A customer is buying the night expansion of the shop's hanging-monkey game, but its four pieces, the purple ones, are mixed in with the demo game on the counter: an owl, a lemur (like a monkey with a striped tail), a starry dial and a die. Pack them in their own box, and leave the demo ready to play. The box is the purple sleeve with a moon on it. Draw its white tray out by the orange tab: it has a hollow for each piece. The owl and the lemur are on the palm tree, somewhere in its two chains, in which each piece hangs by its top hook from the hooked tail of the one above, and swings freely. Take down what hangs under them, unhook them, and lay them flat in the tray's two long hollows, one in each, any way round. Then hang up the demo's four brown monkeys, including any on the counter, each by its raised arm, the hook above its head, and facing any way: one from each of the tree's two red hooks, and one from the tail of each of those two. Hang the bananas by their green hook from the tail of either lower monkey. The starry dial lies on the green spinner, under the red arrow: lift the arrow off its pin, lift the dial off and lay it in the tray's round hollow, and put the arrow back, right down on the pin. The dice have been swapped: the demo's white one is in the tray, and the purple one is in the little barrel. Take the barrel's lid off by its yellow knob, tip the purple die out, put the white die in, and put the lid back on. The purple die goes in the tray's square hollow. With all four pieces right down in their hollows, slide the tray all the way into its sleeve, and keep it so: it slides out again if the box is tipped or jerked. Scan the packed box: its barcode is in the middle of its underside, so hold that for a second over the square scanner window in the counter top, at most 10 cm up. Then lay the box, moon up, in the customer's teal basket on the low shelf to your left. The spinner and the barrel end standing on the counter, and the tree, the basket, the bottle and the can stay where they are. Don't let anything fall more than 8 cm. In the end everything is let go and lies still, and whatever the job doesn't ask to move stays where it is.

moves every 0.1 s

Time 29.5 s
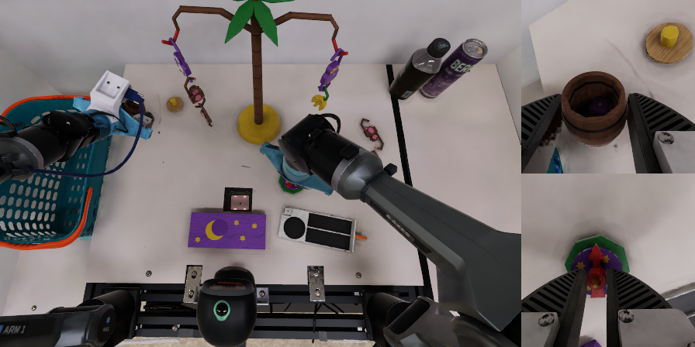C574 R515640288504600507584500445016 L414640332504578563586529458052

R500501499499500500493 L505494476483543512500
R500496499499500500495 L503494473483543512500
R500491499499500500495 L502494471483542513500
R500485499499500500506 L501497471482541513500
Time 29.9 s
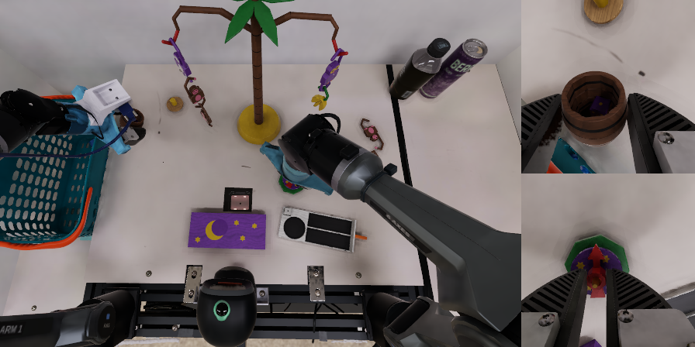C574 R515640288505600507584500445015 L414638323518590541553526419052

R499480500 L500502471482540514500
R500477500 L498506477484536519500
R500477500 L498508483487533523500
R499482500 L500506493493529527500
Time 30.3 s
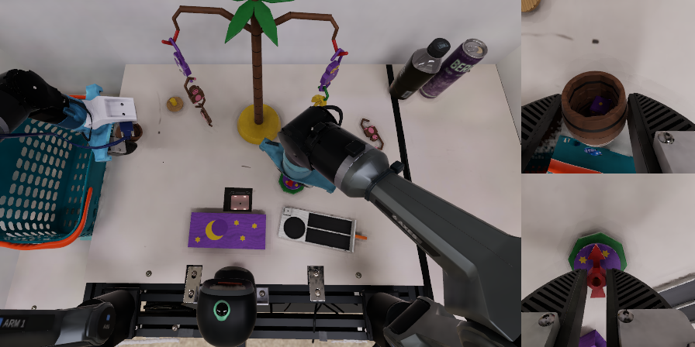C574 R515636288505600506584499445015 L413640316509598519514518403052

R499487500 L501505500497526530500
R499490500 L502502504501522530500
R499491501 L502501507504520529500
R499491500 L502501507507519527500
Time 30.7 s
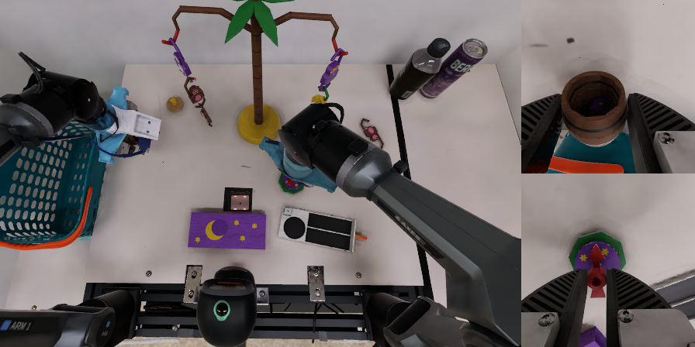C574 R515634288505600506584499445015 L413641316482596519482516403052

R499493501 L502499508509519526500
R500495501 L503496508511518525500
R500498500 L505493509512518524500
L506491509512515523500
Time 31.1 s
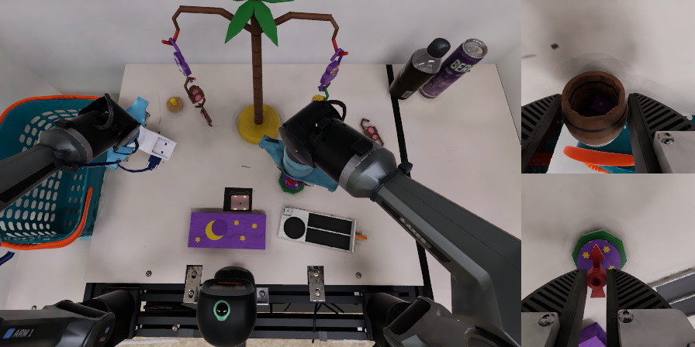C574 R514633288504600507584500445015 L413642316461586533458516410052

L506491509512513523500
L505490507513509521500
L505492505513506521500
L502493502512502521500
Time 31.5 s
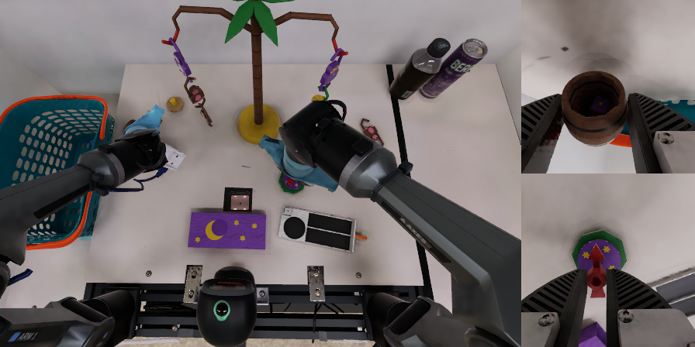C574 R514633288504600507584500445016 L416640318449570549445517418052

L501493501512500521500
L500492500511500519500
L500491500510500517500
L499492500507499512500
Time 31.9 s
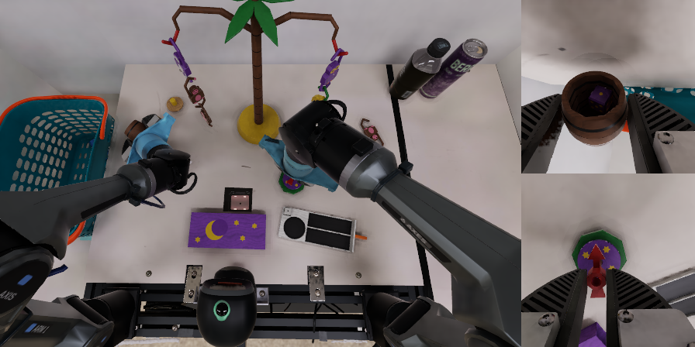C574 R514633288504600507584500445016 L417639318438555556441515420052

L499494501504499507500
L499495501502499504500
L499496501501500503500
L499496501501500503500
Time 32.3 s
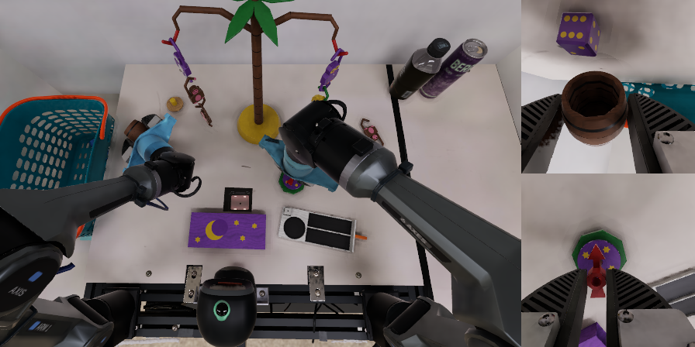C574 R514633288504600507584500445016 L417639318436552557441515420052

L499496501501500503500
L499497500501500503500
L500498500
hold
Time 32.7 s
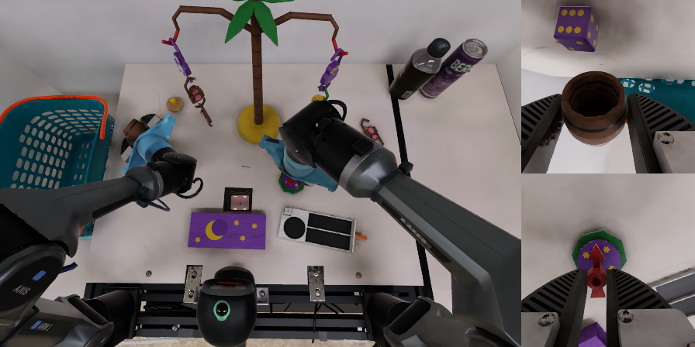C574 R514633288504600507584500445016 L416638318435550557441514420052

hold
hold
hold
R507495497501491500500 L499500502495500492500
R513491493502483501500 L498501503491500484500
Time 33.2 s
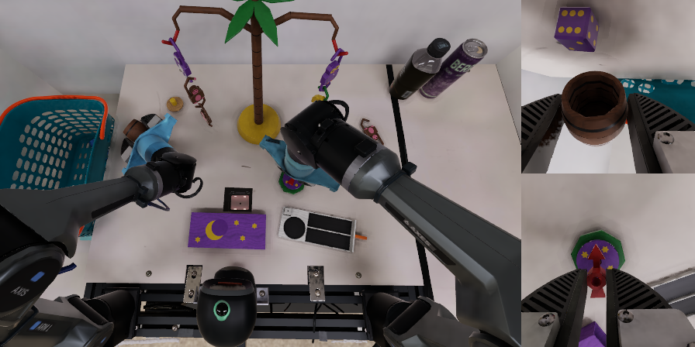C574 R516632287504600507586500449016 L416638318436553556441514420052

R521497492501471500500 L497501504487500476500
R524505492500463500500 L497501504485499472500
R524515495500458499500 L500501503486496471500
R523520496500457500500 L502501502488493471500
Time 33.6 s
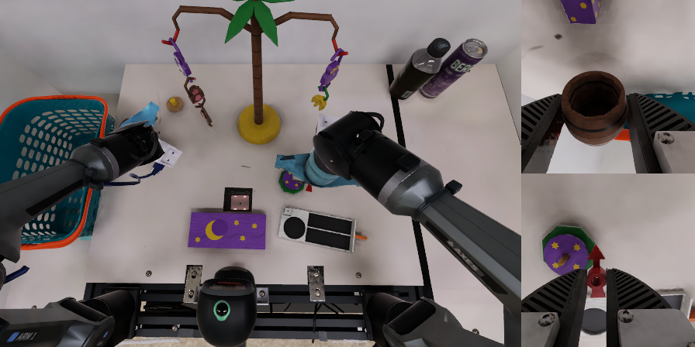C574 R525633284502600507599499485016 L414639318451576542450515415052

R522523497501457500500 L503501502490489471500
R522524498501457499500 L503500502492486470500
R518525499501464499500 L503498502493484470500
R514526500501470499500 L501498500493482471500
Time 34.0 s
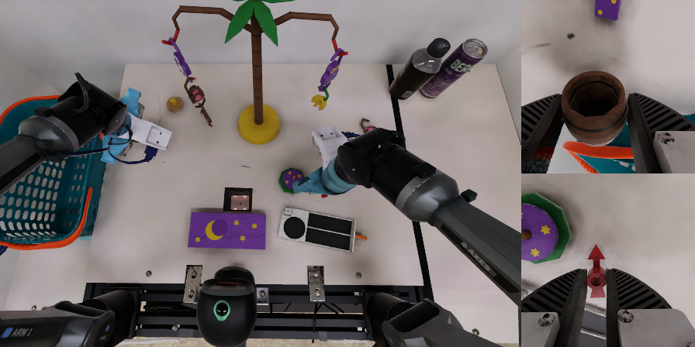C574 R532640282500600506596499528016 L413639317471592526471518406052

R507523501501482500500 L501498498494482470500
R502521502501490501500 L502498498495482470500
R499515502500496501500 L503496499498481469500
R498510501 L504495501500480469500
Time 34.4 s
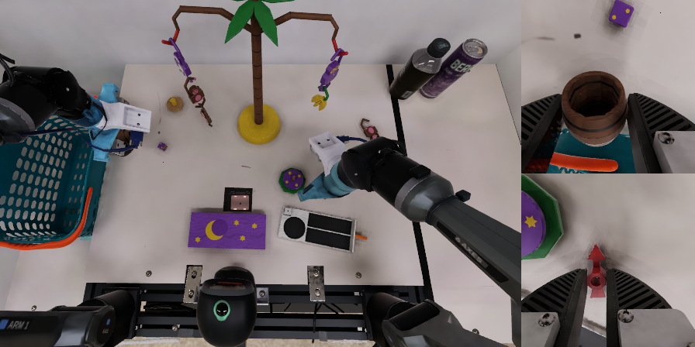C574 R534645282498600506592499538016 L413639315497599516499516401052

R499506501 L505494506504477472500
R499505500 L506493510507474474500
R499505500 L507494517513470479500
R499505500 L507495522517465482500
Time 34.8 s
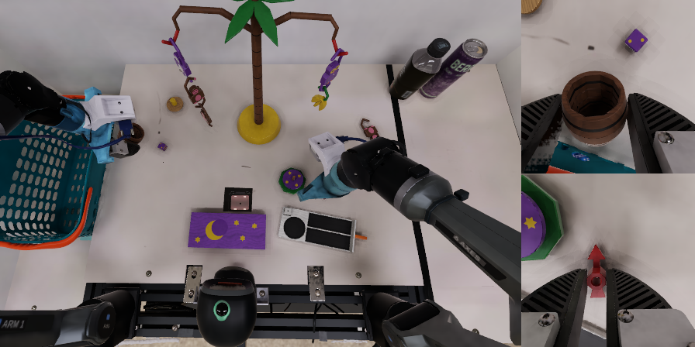C574 R533646282498600506592499539016 L415639315518596522531516406052

R499504500 L505493528520461486500
R500502500 L502491531522459488500
L501489531522458488500
L501488530523458488500
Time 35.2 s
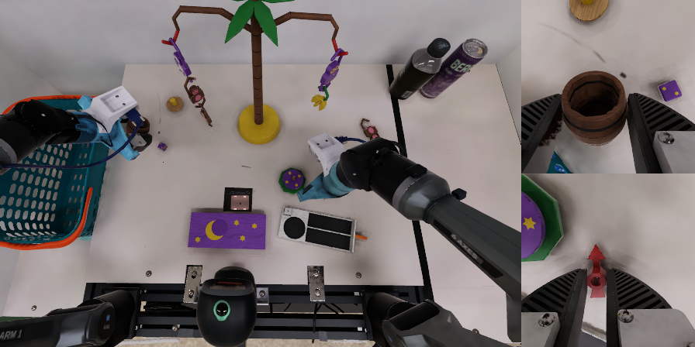C574 R533646283498600506592500539016 L418640321515587546568524431052

L499487528523458488500
L496486525523457488500
L493485522522457488500
L491484519523457488500
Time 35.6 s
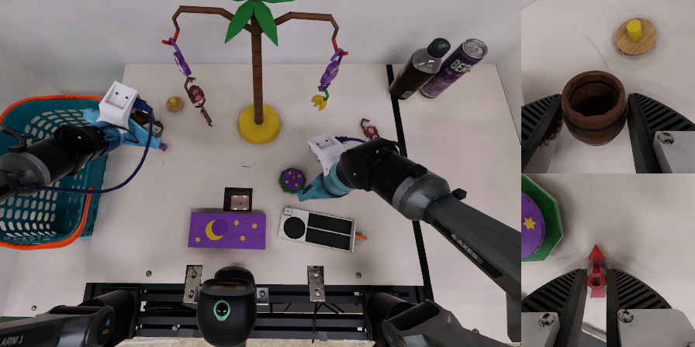C574 R533646283498600506592500539016 L420640327501575566593524472052

L489485515523457488500
L488488511523458488500
L487495506523458489500
L486499502523458489500
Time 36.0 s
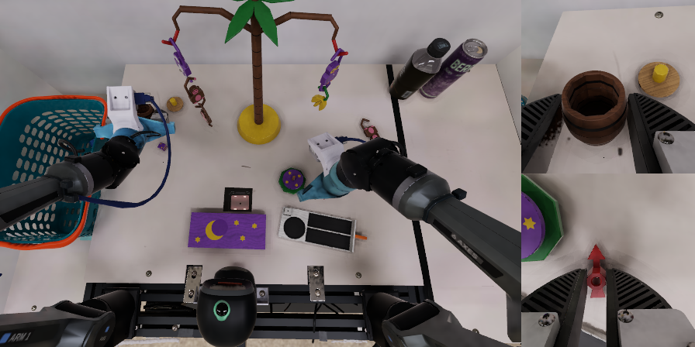C574 R533646283498600506592500539015 L420639331479561577598512517052

L486504499520463491500
L486507496518468493500
L487506499513479497500
L489504502509487499500
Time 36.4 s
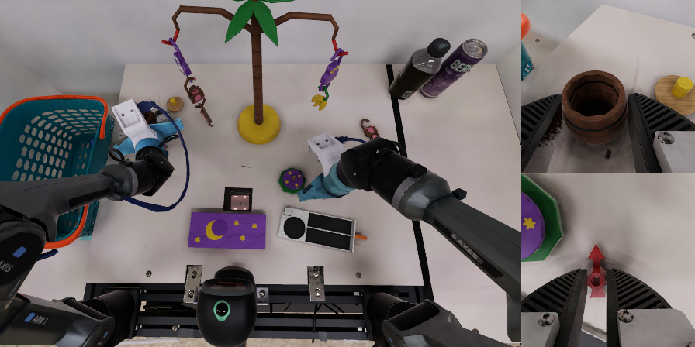C574 R533646283498600506592500539015 L419644329461552576589500546052

L490500502506493501500
L491499501503495501500
L493499500502497502500
L493499500501497502500
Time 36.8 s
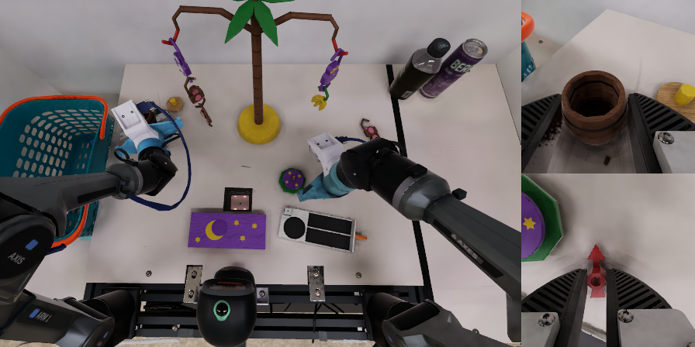C574 R533646283498600506592500539015 L418644330459550576588499548052

L493499499501497502500
L493499499501497501500
L493499499
L495499500
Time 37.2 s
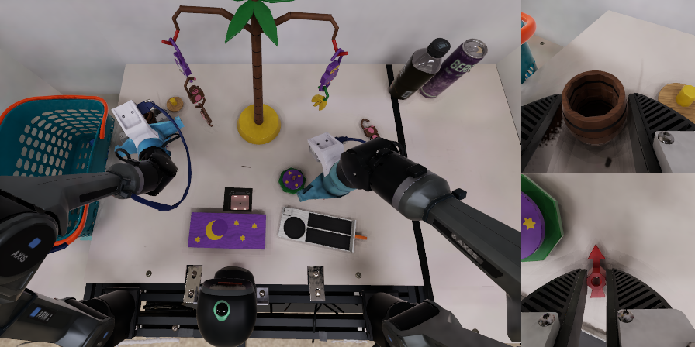C574 R533646283498600506592500539015 L418644330458549576587499549052

L496499500
L497499500
L498499500
hold
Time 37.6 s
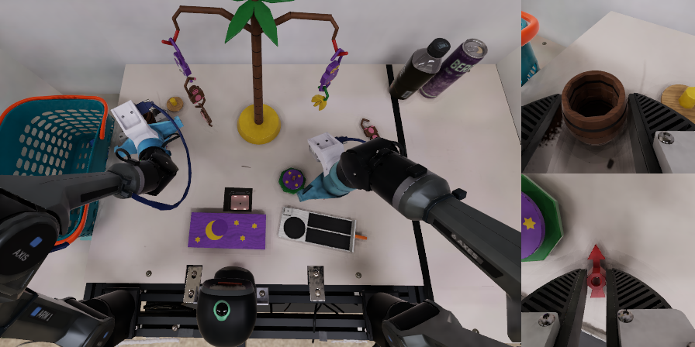C574 R533646283498600506592500539015 L417644330457549576587499550052

hold
hold
R500501500500500500517 L499499500500500500520
R500501500500500500517 L499499500500500500520
R500499500500500500511 L500499500500500500514
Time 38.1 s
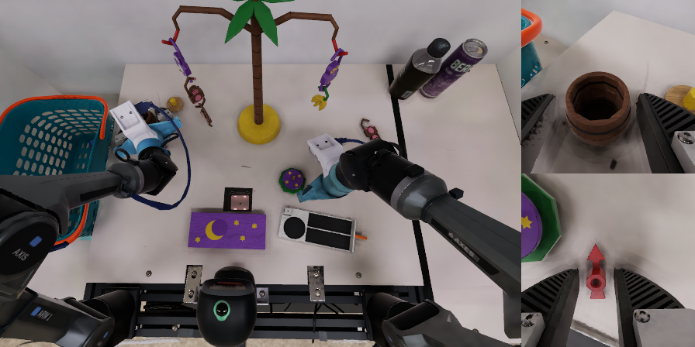C574 R533647282498600506592500539031 L417644330456549575586499551070

R499497501 L501498501
R499497501 L501498500
R499497501 L501499500
R499497501
R499497501
R499497501
R499497501
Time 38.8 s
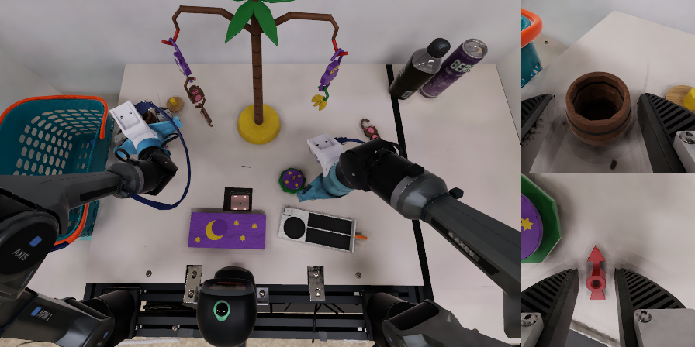C574 R533647283498600506592500539031 L417644330456549575586499551071

R499498501
hold
hold
R500492500 L503493496
R500485499 L506487491
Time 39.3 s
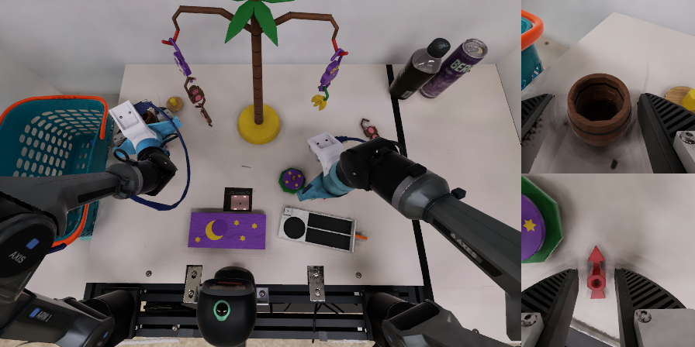C574 R533646283498600506592500539031 L417643329456549575586499551071

R500483499 L508481486
R500484499 L511480483
R512480508504505501500 L510482484
R525474518508511502500 L508486487
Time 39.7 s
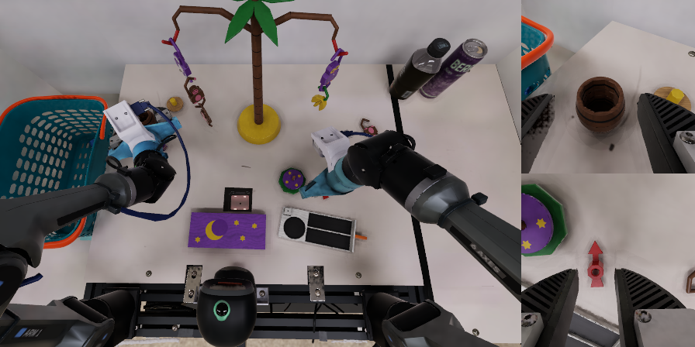C574 R535639284497600508593500537031 L420636325457549576586498550071

R542463530515518503500 L519489484501507501500
R552456537518522504500 L531491480503513501500
R555453538520523504500 L550488474505523501495
R555453538521523504500 L563484471508529500495
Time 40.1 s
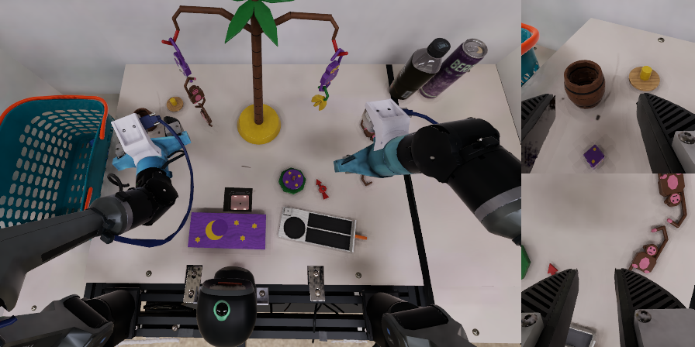C574 R551625294497596527599500513031 L430633317470547583594499535069

R544462531518518503500 L572481473510533498492
R534470526515514502500 L576479475511534497493
R518483516509508501500 L578477483512533496492
R508491510505504501500 L580476489513531495494
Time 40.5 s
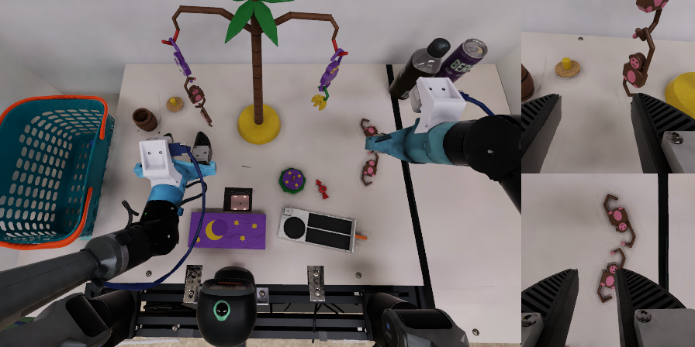C574 R561617300500592539600500499031 L455627310505538592600495497059

R503496507503502501500 L581474495513530495493
R502497506 L582474497513530495495
R502498505 L583474500513529495494
R502498505 L584473502514529494500
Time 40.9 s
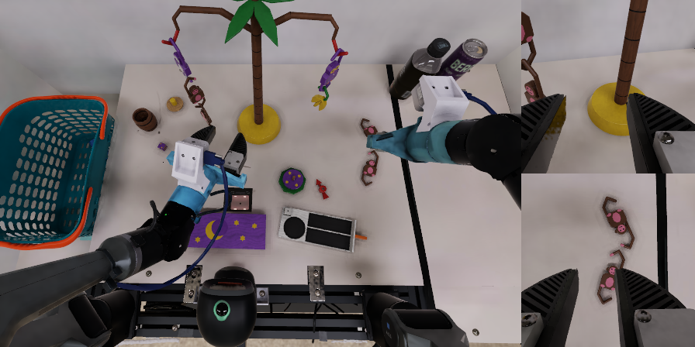C574 R561617301500592540600501498031 L480620309537526589593493463051

R501498505 L583471504514529494500
R500499503 L583470505515530493500
L576471508514528494500
L569472512514525494500
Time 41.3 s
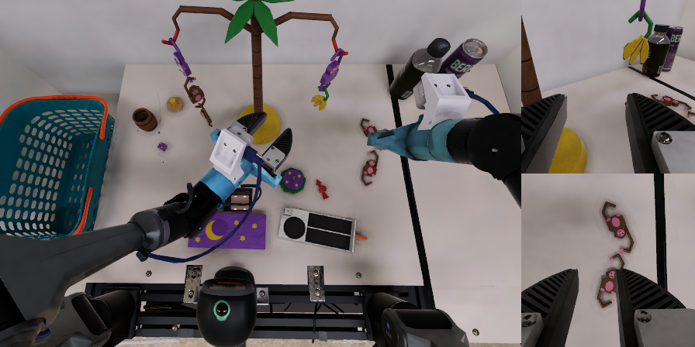C574 R561616302500591542600501498031 L506612311566511575575496434050

L553478511512520495500
L541482509509515495500
L523490506505509497500
L511494504502504497500
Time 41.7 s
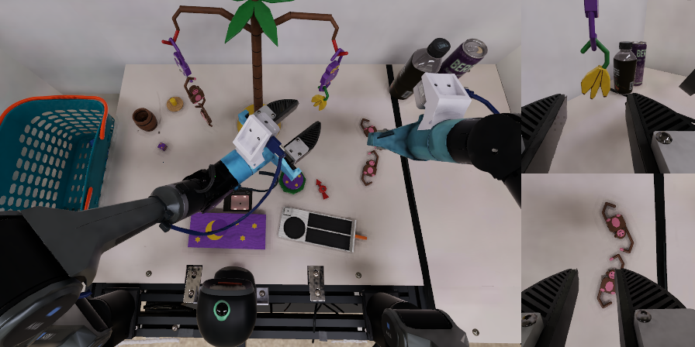C574 R561616302500591542600501498031 L519608313578503563563501422050

L503496503
L502497504
L501497504
L501497504
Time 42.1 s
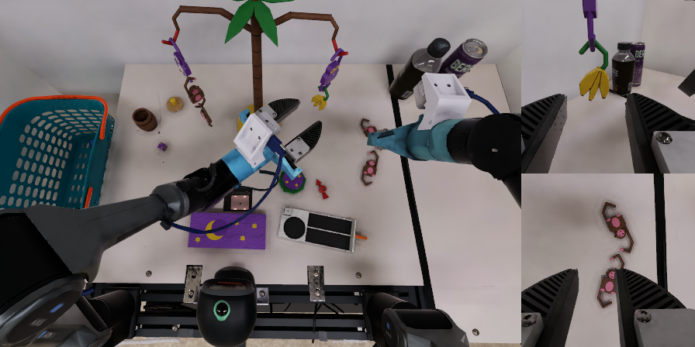C574 R561616302500591542600501498031 L519608313578502562563500422050

L501497503
L501497502
hold
hold
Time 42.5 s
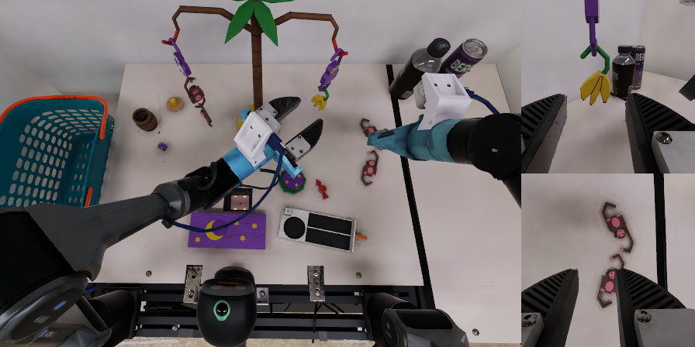C574 R561616302500591542600501498031 L519607314578501563563500422050

hold
hold
L505500506500499500495
L511500511501499500495
L514500514
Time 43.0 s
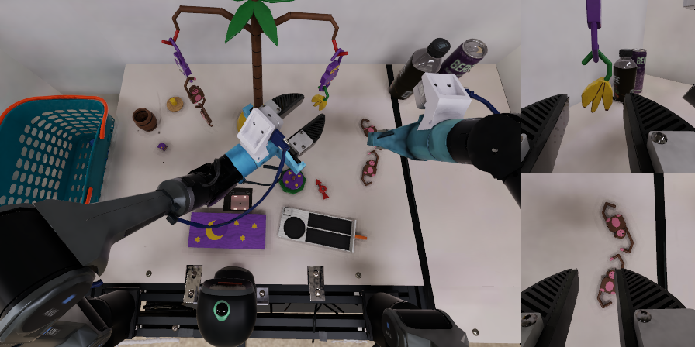C574 R561616302500591542600501498031 L521606316578499563563500422046

L514502515
L510504509
L505505503
L502505500498499502495
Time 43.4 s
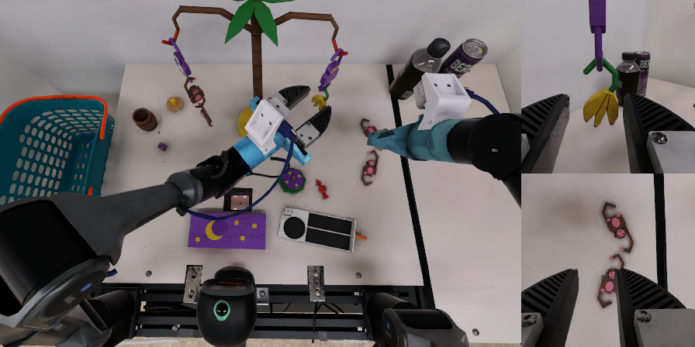C574 R561616302500591542600501498031 L524606320577498563563500423045

L502505499498499502495
L502505498499500502492
L503504497499500502492
L503503498499500501492
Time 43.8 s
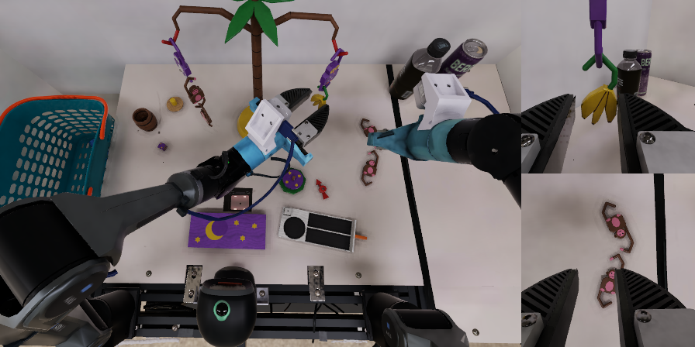C574 R561616302500591542600501498031 L524607319577500564564499423034

L502502498499500501492
L500500500500500501492
L500500500501500500492
L499500500500500500495
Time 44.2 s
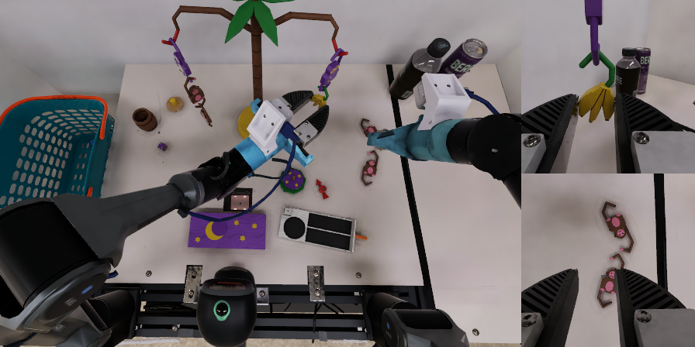C574 R561616302500591542600501498031 L524607319577500564564500423030

L499500500500500500495
L499496500500500500506
L500493500
L500490500
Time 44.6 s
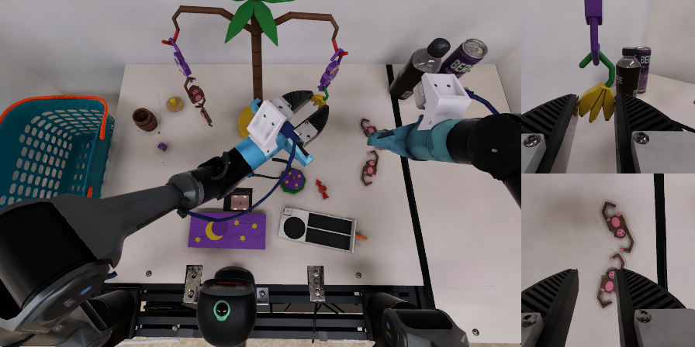C574 R561616302500591542600501498031 L524607319577501564564500423030

L500488500
L500488500
L500490499
L503490496
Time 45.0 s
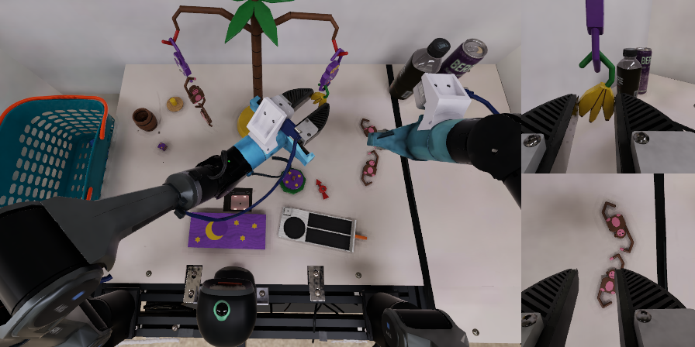C574 R561616302500591542600501498031 L524606319577502564564500423030

L505490494
L508489490
L509489489
L508491486
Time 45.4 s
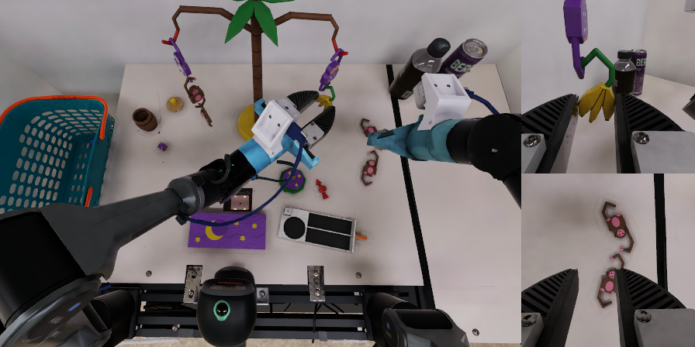C574 R561616302500591542600501498031 L527604316577502564564500423030

L505492485
L497495483
L490497482
L490497487
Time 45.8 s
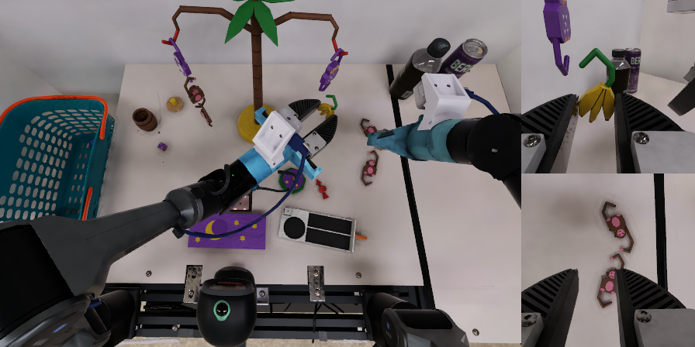C574 R561616302500591542600501498031 L526604312577503564564500423030

L494495493
L498493497
L499493498
L499493498
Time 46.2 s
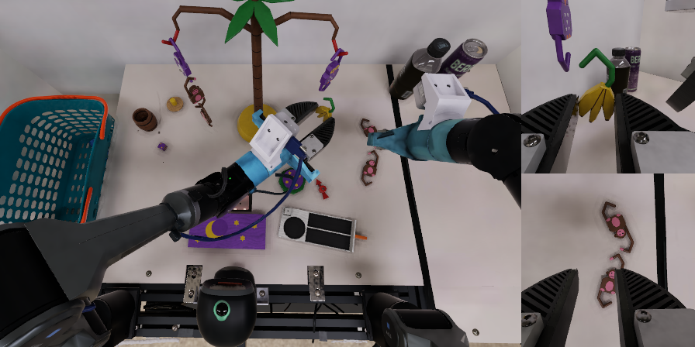C574 R561616302500591542600501498031 L525604311577503564564500423030

L499493498
L499494498
L499496499
hold
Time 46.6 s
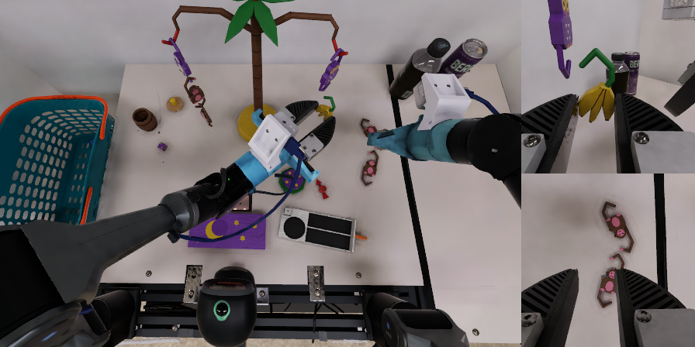C574 R561616302500591542600501498031 L525602310577501564564500423030

hold
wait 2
L499512493495500508500
L497523486490501517500
L492538483484501527500
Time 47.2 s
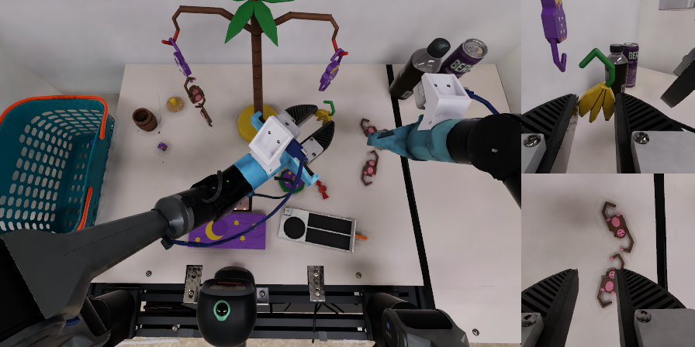C574 R561616302500591542600501498031 L525605308577511563563502423030

L488549483479500534500
L481554486477500537500
L477551489476499537500
L472546491475500537500
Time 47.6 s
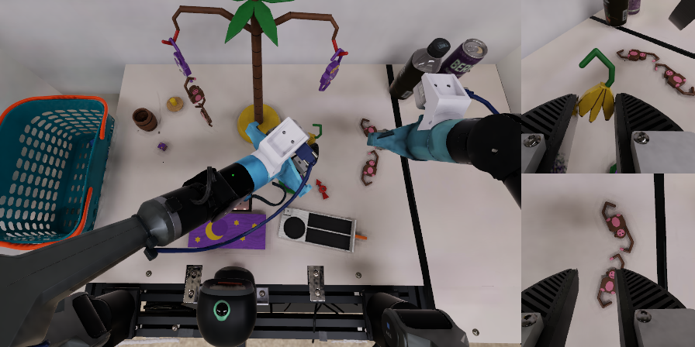C574 R561616302500591542600501498031 L519620303564553555562507422030

L468544490475501537500
L463543489473502536500
L457546488471502537500
L453547486470503537500
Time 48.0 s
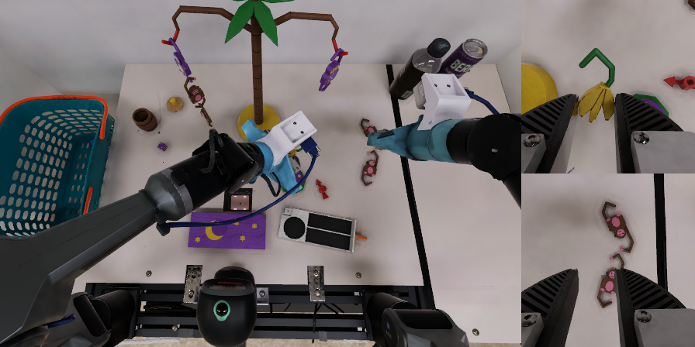C574 R561616302500591542600501498031 L509631300538586535557508418030

L451544484470504536500
L458539485475503529500
L465534487480502523500
L477528492487501514500
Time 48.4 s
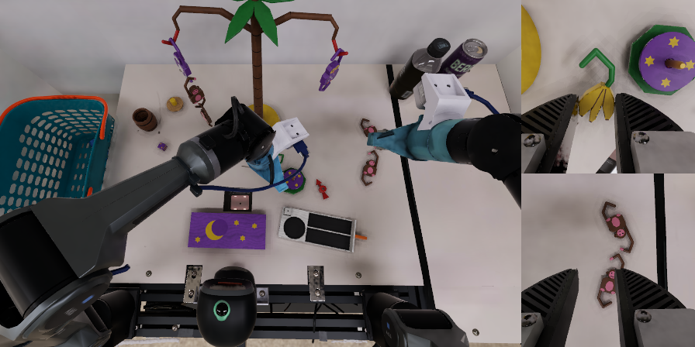C574 R561616302500591542600501498031 L498643296512599510552502415030

L486524496493500508500
L491515499497500504500
L493509500498500503500
L493506501
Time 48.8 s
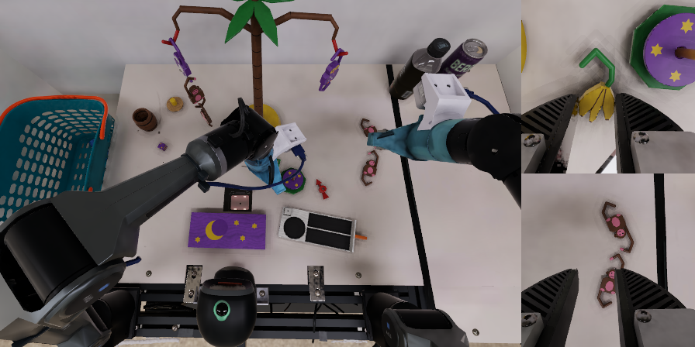C574 R561616302500591542600501498031 L497646295509599507552501414030

L494506501
L494505501
L494505501
L494504501
L496502501
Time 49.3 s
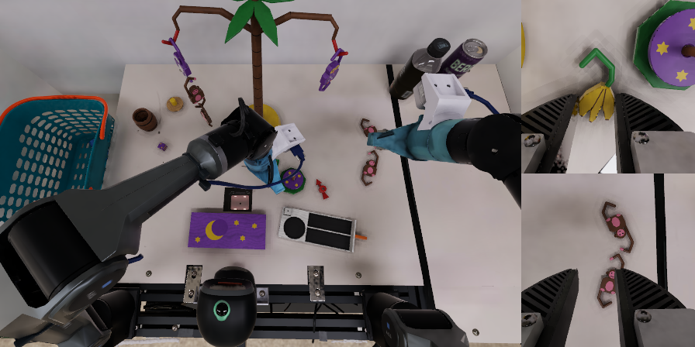C574 R561616302500591542600501498031 L496647295508599506552501415030

L497501500
L498501499
L498501499
hold
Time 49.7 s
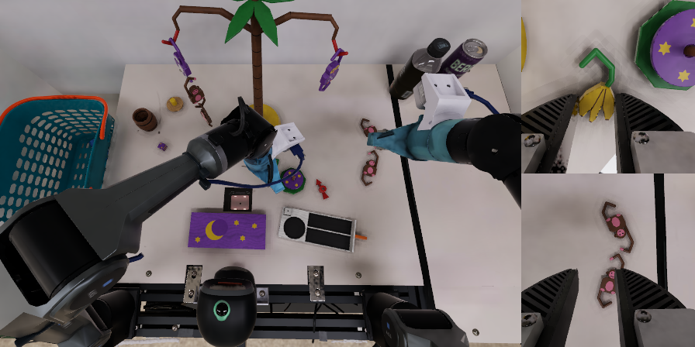C574 R561616302500591542600501498031 L496647295508599506552501415030

L499501500500500500515
L499500500500500500515
L499500500500500500510
hold
